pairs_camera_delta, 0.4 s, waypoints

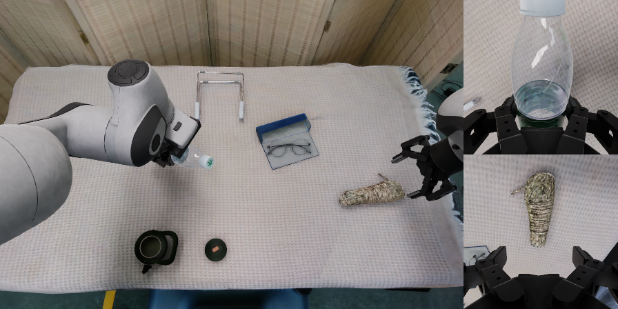R 428 58 739, -33 45 83, 20 89 -40, 85. L -148 -8 791, 7 40 92, -48 82 -32, 56. Camera 858, 0 -41 -91

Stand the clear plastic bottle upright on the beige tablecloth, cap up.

R: rotation rx=+0.1 ry=+0.0 rz=+0.0 grip=+1 | L: position x=-42 y=-2 z=-18 rotation rx=-12.3 ry=+22.3 rz=-13.3 grip=-40
